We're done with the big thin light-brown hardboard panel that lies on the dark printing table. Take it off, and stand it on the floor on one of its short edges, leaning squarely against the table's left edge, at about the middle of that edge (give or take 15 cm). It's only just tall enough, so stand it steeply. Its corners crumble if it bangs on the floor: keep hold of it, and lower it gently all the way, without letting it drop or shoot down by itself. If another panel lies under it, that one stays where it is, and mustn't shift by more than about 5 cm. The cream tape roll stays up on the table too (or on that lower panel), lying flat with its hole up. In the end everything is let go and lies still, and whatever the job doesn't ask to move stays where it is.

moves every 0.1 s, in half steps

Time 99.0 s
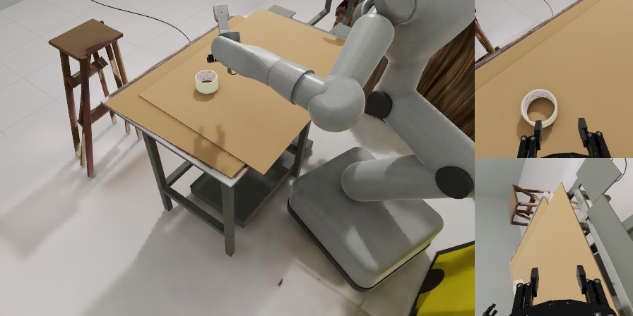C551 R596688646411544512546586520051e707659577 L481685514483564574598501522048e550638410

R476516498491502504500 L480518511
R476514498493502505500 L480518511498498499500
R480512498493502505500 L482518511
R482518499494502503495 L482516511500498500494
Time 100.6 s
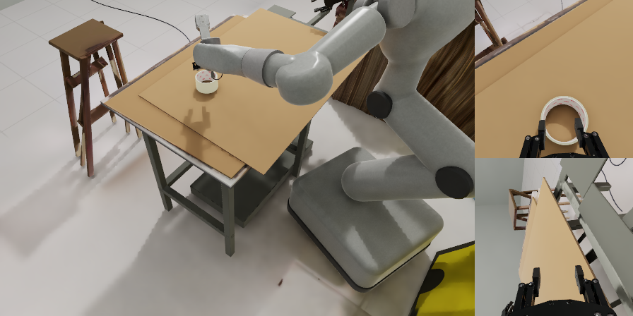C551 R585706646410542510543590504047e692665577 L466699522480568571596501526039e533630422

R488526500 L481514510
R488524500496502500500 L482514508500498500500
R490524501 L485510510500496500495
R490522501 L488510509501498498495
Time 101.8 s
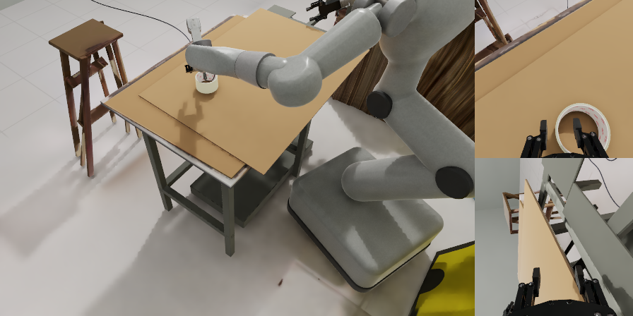C551 R581717647410543510543590498047e685665578 L459705526479569569596501529035e530638430

R496506500 L497506505
R497508498498500499500 L496506502
R496508500 L497506501
R496506500 L499506502
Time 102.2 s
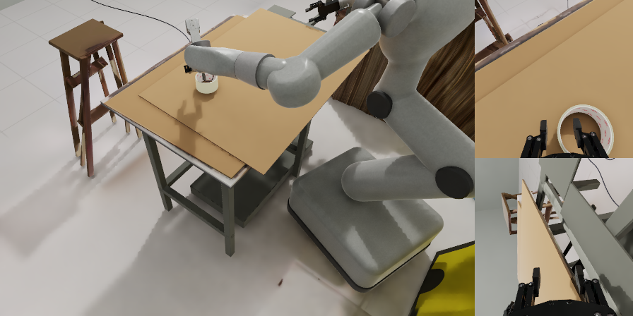C551 R580718647411543510543590497047e683665578 L458706526479569569596501529035e530639431

R496506500 L498504503
R498506499 L498504503
R498506499498500499500 L499504502
R498506499 L499506502
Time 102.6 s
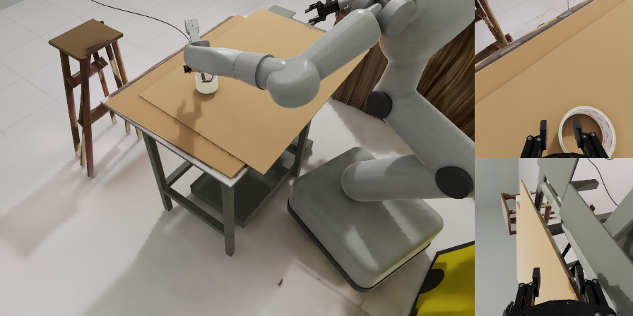C551 R580720647411544510544590496047e682664578 L457706527479569569596501529035e530640432

R496506500 L497506501
R496506500 L499506502500498500500
R497506498 L499506502
R498506499497500501500 L500506504
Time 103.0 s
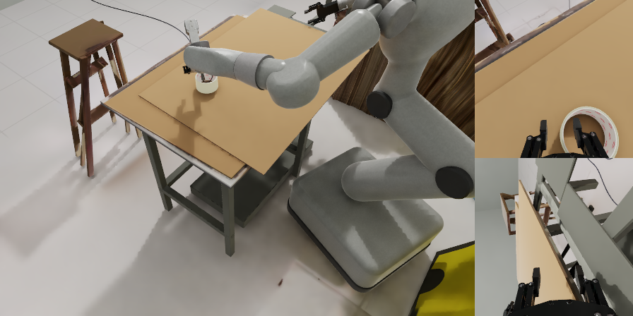C551 R580721647411544510543590496047e681664578 L457707527478569569596501529035e530641433

R498506499 L498504503
R497504501 L499504502
R497502498
L502504501
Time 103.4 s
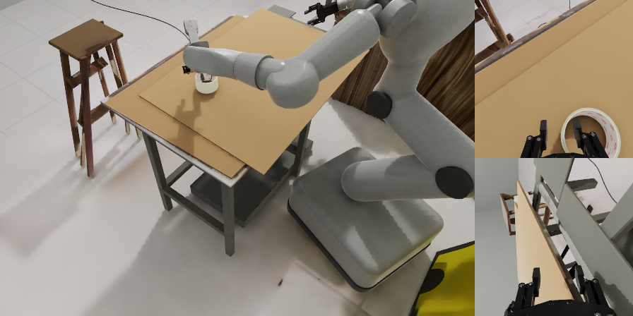C551 R579721647410544510543590495047e680664579 L456707527478569569596501530035e530641433

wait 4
R493510496 L502510497
R485518494 L501516494
R482522492 L502520492
R482518494 L501518494
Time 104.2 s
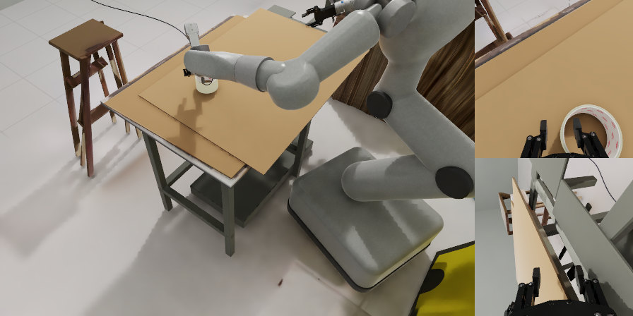C551 R577725646410544509543590495047e677664578 L457710526478569569596501530035e530643433

R479512492 L502520497
R476508490 L501520498
R474508489 L501520498
R479506492 L500514500
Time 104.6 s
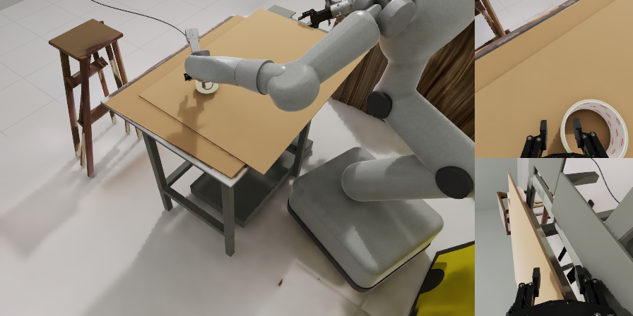C551 R572727644411544509543590495047e673664578 L457714526478569569595501530035e531645434

R477502491501500503500 L500514500
R476500490 L499516502
R473502487 L501518503
R476500490 L501516503
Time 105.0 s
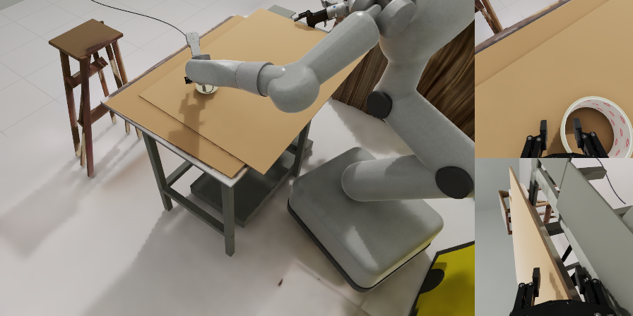C551 R567727642410542510542591495047e670664577 L457718526478570569595501530035e531647435

R487500495500500500460 L500508500500500500465
R497500498500500500460 L500500500500500500465
R497500498500500500467 L499498502500500500478
R494494499501500503479 L499498502500500500492
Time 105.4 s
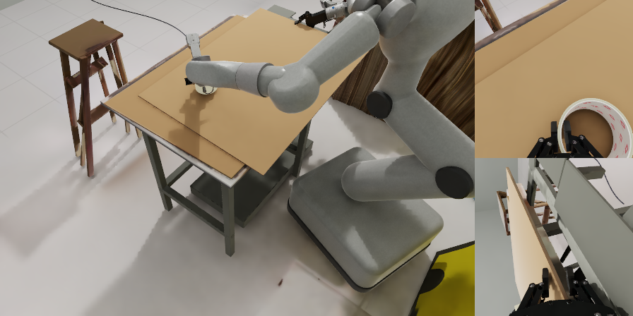C551 R567728642410543510543590495023e669664577 L457719526478570568595500530008e531647436

R494494499501500503479 L499498502500500500492
R494492499501500503479 L499498502500500500492
R499484495502500508490 L501486503
R503478490503500511490 L502474504502500501492
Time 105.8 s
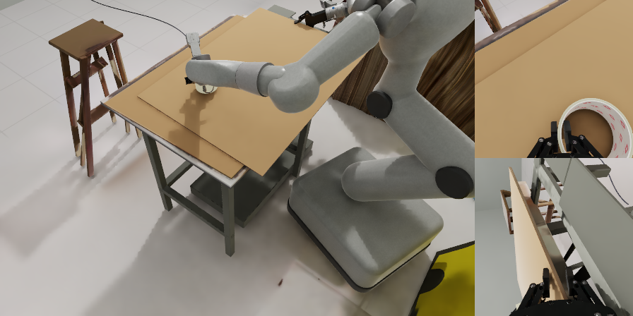C551 R566726640409540510540592496021e671665576 L457717526479570569595500530008e531647435

R510478490503500511480 L501468505503500502492
R512480491505500512481 L502470504
R511478493504500514482 L502470504503500502492
R511480493503500511483 L502470504
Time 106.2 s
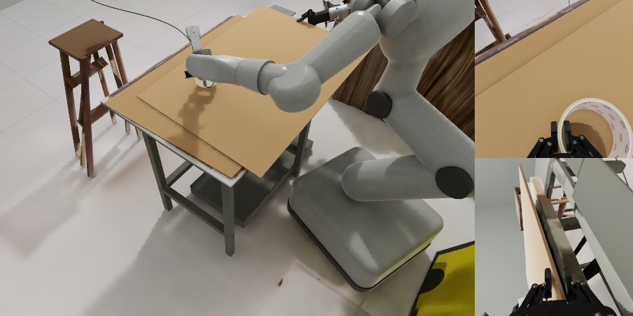C551 R568722638406532511532595499017e677668574 L458711527478568570595500530008e531644433

R511480493503502511484 L502472504503500502492
R512478491504502514485 L502470504
R512480491504502514486 L502470504503500502492
R512480491505500512487 L502470504
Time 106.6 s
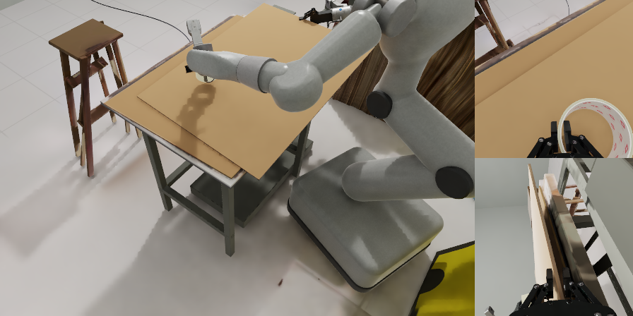C551 R569718636404524512524597501013e681671572 L459705528477566572595500530008e532642430

R512478491505500512488 L502470504502500501492
R511478493505500512489 L504470505503500502492
R511480493503502511490 L504470505
R511480493503502511491e514512483 L504472505502500501492
